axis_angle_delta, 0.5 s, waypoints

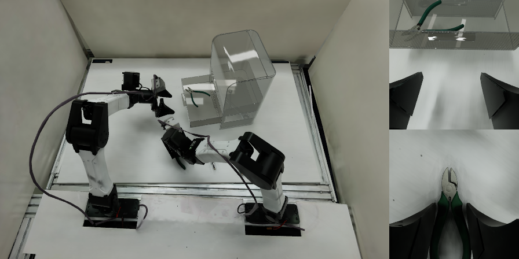R 265 79 20, 58 40 -71, 58 -82 1, 45. L 444 110 96, 20 -93 -31, -98 -22 2, 87. Camera -130 -24 913, 47 2 -88, 3 -100 -1

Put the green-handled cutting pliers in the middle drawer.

right position: 0.0 0.1 1.9; rotation: 0.96 -0.29 -0.05 1.2; gripper: 3.3
left position: 0.0 0.0 0.0; gripper: 8.8
